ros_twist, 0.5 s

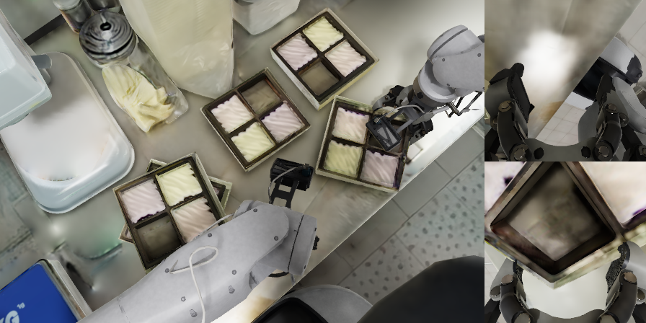R 278 -478 17, 2 17 -99, 99 -11 0, 101. L 246 -132 99, -1 -24 -97, -83 -54 14, 78. Camera 225 -2 881, 22 -18 -96, -64 -77 0

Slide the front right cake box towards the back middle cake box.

right_twist: {linear: {x: -0.020, y: 0.127, z: -0.001}, angular: {x: -0.01, y: 0.01, z: 0.29}}
right_gripper: {position: 0.100}
left_twist: {linear: {x: -0.027, y: -0.093, z: -0.037}, angular: {x: 0.00, y: 0.00, z: -0.01}}
left_gripper: {position: 0.079}
